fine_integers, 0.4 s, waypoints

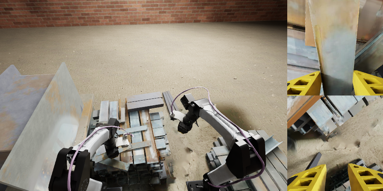R 282 -185 164, 10 18 -98, 85 -53 -1, 29. L 213 229 59, -4 1 -100, -94 -35 3, 39. Camera -110 63 858, 70 -4 -71, -7 -100 -1
28242,-18531,16387,-26492,-14577,-2687,2853,21313,22947,5879,25688,-17861,-657,3890

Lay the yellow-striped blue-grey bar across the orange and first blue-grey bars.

28226,-18513,16386,-26480,-14576,-2677,2805,25023,20947,6750,28878,-12229,-10,0
